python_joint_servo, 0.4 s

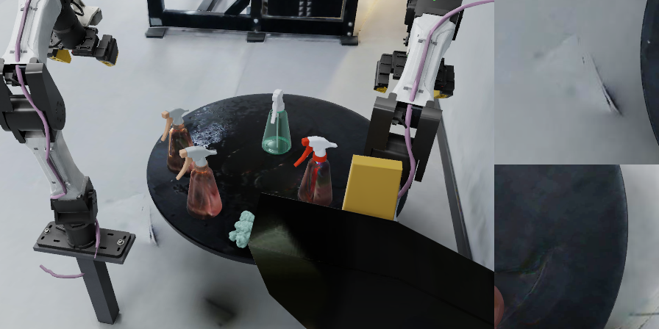R joints -13 76 98 -83 -6 -10, 273 -355 311, 48 0 -88, -2 -100 -1, 94. L joints 13 77 99 -84 5 10, 274 360 311, 47 2 -88, 3 -100 0, 94. Camera -655 -185 838, 76 14 -64, 18 -98 0
right.servo_j([-0.220, 1.334, 1.703, -1.449, -0.105, -0.176])
right.gripper.move(0.094)
left.servo_j([0.234, 1.347, 1.723, -1.461, 0.089, 0.180])
left.gripper.move(0.094)

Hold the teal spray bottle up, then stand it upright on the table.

right.servo_j([-0.102, 1.353, 1.710, -1.458, -0.081, -0.056])
left.servo_j([0.081, 1.398, 1.762, -1.402, 0.053, 0.071])
